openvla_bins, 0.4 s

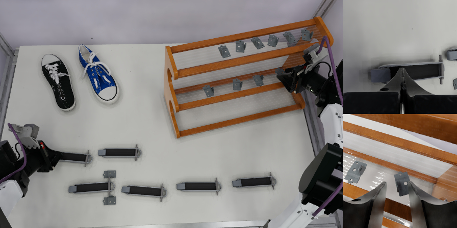R 371 -135 979, -55 -60 59, 82 -51 26, 37. L -373 132 991, 34 -43 84, 91 -7 -40, 0. Camera 1003, 4 -42 -91

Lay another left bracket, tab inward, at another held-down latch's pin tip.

128 128 128 126 127 127 0 128 128 128 128 128 128 0
